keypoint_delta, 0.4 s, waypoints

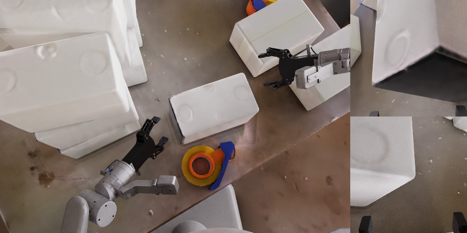R 248 826 319, -80 59 10, -28 -52 81, 71. L -43 853 153, 54 38 75, 25 78 -58, 70. Camera 997, 0 98 22, 100 0 0

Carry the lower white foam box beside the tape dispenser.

R500498500500500502500500501 L500500500501504497499497503
